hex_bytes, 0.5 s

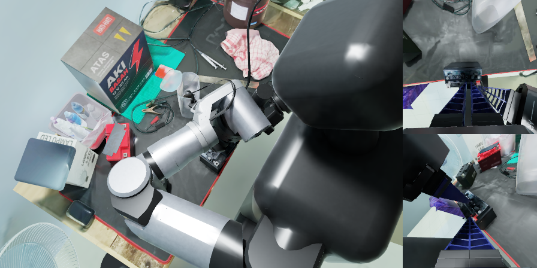R 112 915 258, -73 45 -51, -26 50 82, 0. L 68 890 249, -10 99 8, 61 0 79, 12. Camera 1010, 1 96 28, 100 -1 0

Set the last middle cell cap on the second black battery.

800800800800800800FFF7D686683D800800800E3F
